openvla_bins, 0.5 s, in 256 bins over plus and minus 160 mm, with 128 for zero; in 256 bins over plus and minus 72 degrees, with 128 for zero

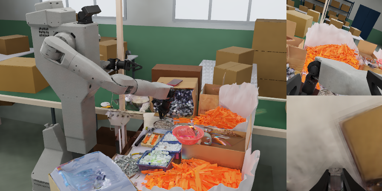R 132 155 2098, -24 84 48, 57 -28 78, 19. L -32 -200 1996, 94 12 -33, -33 -2 -94, 89. Camera 886, 0 -94 -34

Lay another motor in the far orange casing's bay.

124 91 105 127 132 129 38 128 128 128 128 128 128 253
